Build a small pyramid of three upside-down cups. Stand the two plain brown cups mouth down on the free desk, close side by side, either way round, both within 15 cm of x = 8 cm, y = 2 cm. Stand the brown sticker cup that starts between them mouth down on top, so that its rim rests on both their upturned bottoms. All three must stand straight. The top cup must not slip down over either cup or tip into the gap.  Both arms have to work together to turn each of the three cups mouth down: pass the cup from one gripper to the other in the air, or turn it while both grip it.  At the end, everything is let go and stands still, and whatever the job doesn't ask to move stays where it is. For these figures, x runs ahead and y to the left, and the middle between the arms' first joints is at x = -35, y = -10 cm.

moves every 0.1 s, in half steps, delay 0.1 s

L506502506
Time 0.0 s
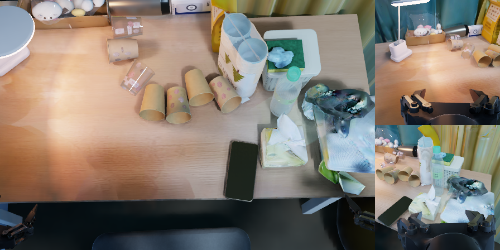C572 R601777303466558574590497543090e573757177 L410778293519558580598497479089e412734149

L511502513498500500500
L525504527496500502500e459510524
L536504540494500502500e444516537
L552506547492500500494
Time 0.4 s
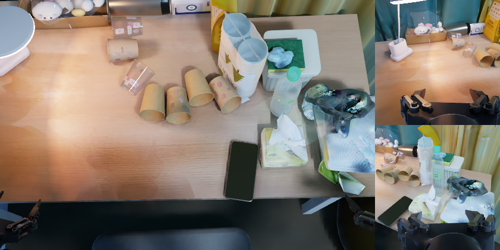C572 R601777303466558574590497543090e573757177 L414779298517561578598497481089e404734154

L555506553492500502494
L541508530494504502488e381454560
L539508530494504502488
L542512542492498502488
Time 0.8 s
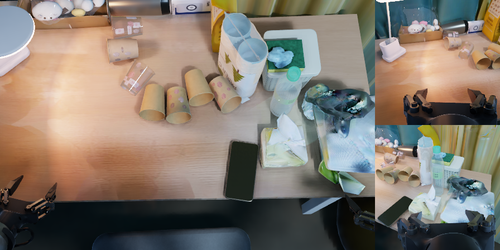C572 R601777303466558574590497543090e573757177 L422780307516564575598496482077e382730168

L534506534494500502488e420478586
L534510532494502502489e435486591
L540514544492500504492
L532508534
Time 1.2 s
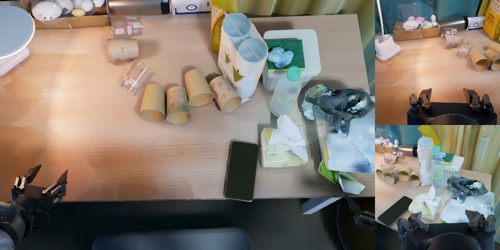C572 R601777303466558574590497543090e573757177 L428782313515568572599496483064e370728184

L534508536496500502500e472504589
L540518544492498502500e470508615
L528510537
L530514538494500502500
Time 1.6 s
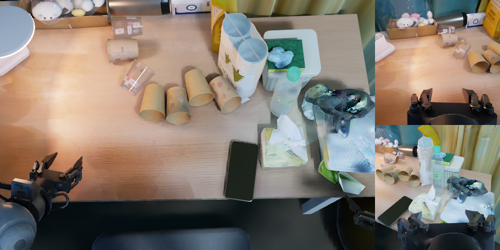C572 R601777303466558574590497543090e573757177 L436784322514571569599497484062e365732206

L540522544490498501500e503522598
L530514538e498506580
L528516537496500502500
L538526544492498502500
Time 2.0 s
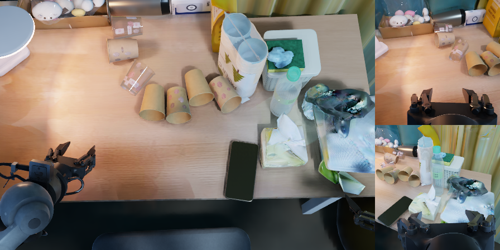C572 R601777303466558574590497543090e573757177 L442787328512574566599497485062e365735219

L532520538e514512573
L530520540496500502500e517508569
L536528544492498504500
L532520536494498502500
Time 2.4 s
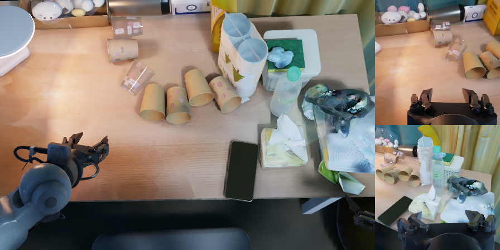C572 R601777303466558574590497543090e573757177 L450793337511578562599497486062e370739235

L530520538494500502500e523504563
L536528546492498502500e528500576
L528520539494498502500
L528522537494498502500
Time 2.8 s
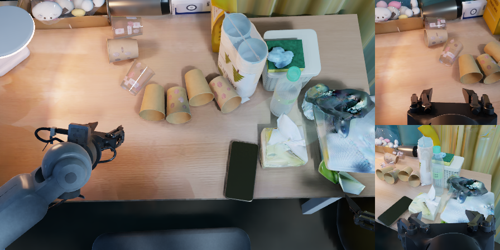C572 R601777303466558574590497543090e573757177 L456796344510580559599497487062e376742247

L536528546492498504500e539502568
L532522536494500502500e525486563
L524520539496498504500
L534528544492498502500
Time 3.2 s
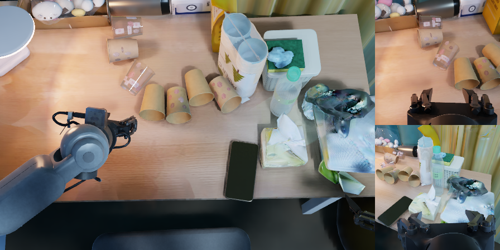C572 R601777303466558574590497543090e573757177 L463800351509583555599498488062e383742258

L532522534492498502500e531486556
L522520535494498504500e523474557
L526522541494498504500
L532524538490498501500
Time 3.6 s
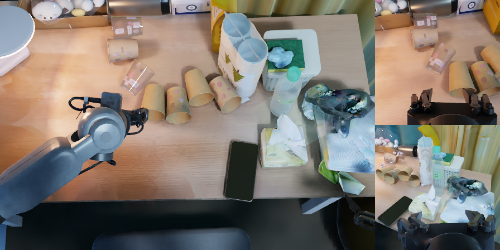C572 R601777303466558574590497543090e573757177 L469805358507586551599498489062e389740268

L524522531488498503500e535476554
L517514529490496503500e527464553
L511508529492496504500
L509510518492498504500
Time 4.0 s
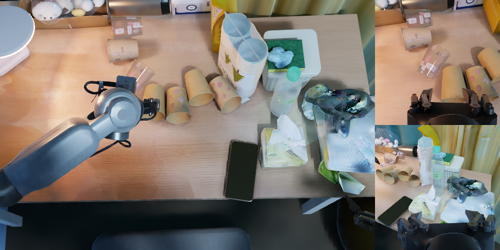C572 R601777303466558574590497543090e573757177 L475808364506589544600498491062e397736278

L509510514490498503500e520466537
L507506512490496503500e516456541
L501500518492496504500
L501504512492498504500
